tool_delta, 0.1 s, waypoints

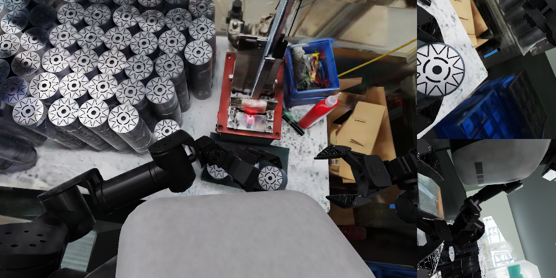R 257 607 76, -99 -14 -6, -9 21 97, 92. L 196 768 87, 80 55 -24, -46 30 -83, 74. Camera 849, 0 96 27, 100 0 0

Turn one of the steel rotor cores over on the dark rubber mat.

R498498495499498500501 L508493502495492500484
